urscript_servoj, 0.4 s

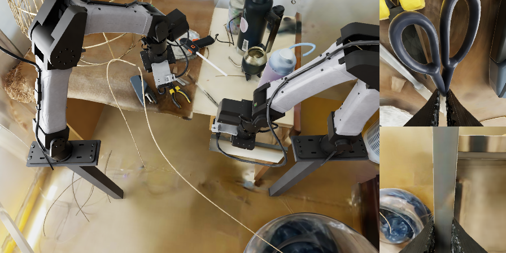R joints 81 99 39 -22 0 3, 44 -137 -33, 3 13 -99, 98 -21 0, 17. L joints -48 122 88 -55 -10 114, 291 120 29, 15 10 -98, -30 95 5, 10. Camera -280 5 748, 44 1 -90, -1 -100 -2
servoj([1.4140, 1.7208, 0.6809, -0.3921, 0.0028, 0.0501]) # right
rq_move(209) # right
servoj([-0.8433, 2.1214, 1.5392, -0.9547, -0.1831, 1.9876]) # left
rq_move(229) # left

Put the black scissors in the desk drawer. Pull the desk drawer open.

servoj([1.6947, 1.7681, 0.7464, -0.4168, 0.0343, 0.3267]) # right
rq_move(234) # right
servoj([-0.8885, 2.0930, 1.6746, -1.1406, -0.1786, 1.9389]) # left
rq_move(255) # left
